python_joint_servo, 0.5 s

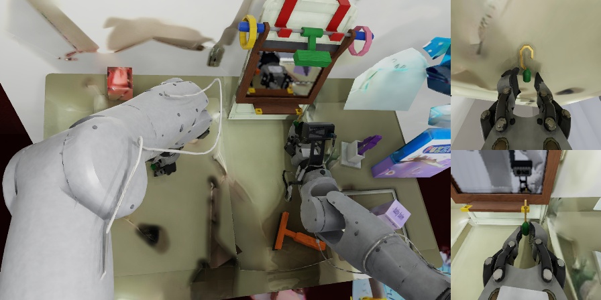R joints -67 -55 39 -76 -37 27 -17, 540 -239 42, 97 3 -24, 3 -100 0, 14. L joints -2 -90 49 -51 -20 -13 -53, 450 118 13, -7 11 -99, -85 -53 0, 29. Camera 157 193 866, 35 -26 -90, -10 -97 24
right.servo_j([-1.161, -0.955, 0.676, -1.320, -0.645, 0.471, -0.301])
right.gripper.move(0.014)
left.servo_j([-0.036, -1.569, 0.857, -0.888, -0.347, -0.231, -0.931])
left.gripper.move(0.029)

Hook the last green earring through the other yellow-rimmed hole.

right.servo_j([-1.162, -0.962, 0.671, -1.305, -0.650, 0.470, -0.309])
right.gripper.move(0.029)
left.servo_j([-0.035, -1.569, 0.858, -0.887, -0.347, -0.232, -0.930])
left.gripper.move(0.000)
